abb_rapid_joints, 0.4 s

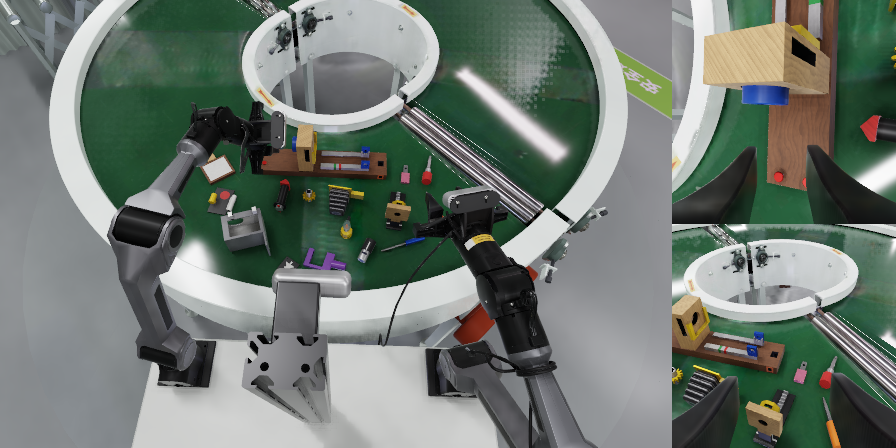R joints 16 42 -42 -1 27 1, 254 -227 293, 91 23 -35, 25 -97 2, 53. L joints -12 112 -97 -20 49 90, 481 132 150, 45 -36 -81, -88 -3 -48, 29. Camera -145 -39 921, 47 1 -88, 4 -100 1
T_ROB_R: MoveAbsJ [16.3,41.5,-42.1,-1.2,27.4,0.9], vmax, fine, tool0;
T_ROB_R: g_MoveTo 53.1;
T_ROB_L: MoveAbsJ [-12.4,111.9,-96.8,-19.8,49.3,90.5], vmax, fine, tool0;
T_ROB_L: g_MoveTo 29.4;

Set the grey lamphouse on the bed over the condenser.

T_ROB_R: g_MoveTo 54.4;
T_ROB_L: MoveAbsJ [-5.6,103.6,-84.5,-26.7,56.1,95.0], vmax, fine, tool0;
T_ROB_L: g_MoveTo 28.9;
